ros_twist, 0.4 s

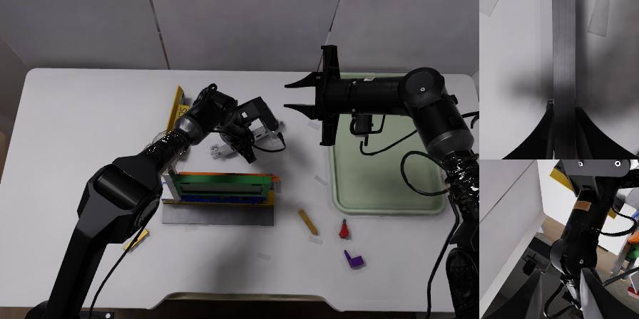R 407 -93 297, 31 76 -56, -85 -4 -53, 27. L 441 -5 33, 13 -22 -97, -87 -50 0, 14. Camera 32 2 929, 37 0 -93, 2 -100 1

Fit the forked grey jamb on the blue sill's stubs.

right_twist: {linear: {x: -0.005, y: 0.004, z: -0.018}, angular: {x: 0.00, y: 0.04, z: -0.05}}
right_gripper: {position: 0.028}
left_twist: {linear: {x: -0.001, y: -0.002, z: 0.053}, angular: {x: 0.01, y: 0.00, z: 0.00}}
left_gripper: {position: 0.000}
